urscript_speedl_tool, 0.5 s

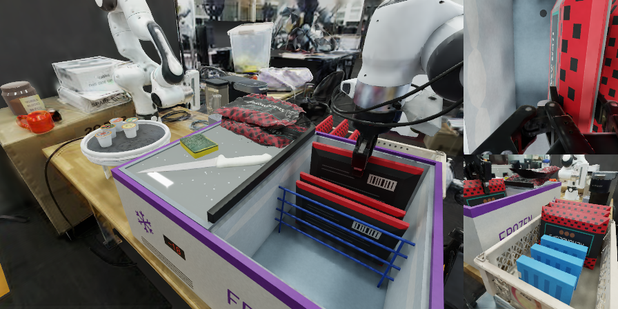R 309 305 457, 12 99 10, -60 15 -78, 37. Camera 553, -1 50 87, 100 1 0

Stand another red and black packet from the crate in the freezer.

speedl(in_tool([0.000, 0.015, 0.075, 0.00, 0.00, 0.01]), a=5)
rq_move(253)
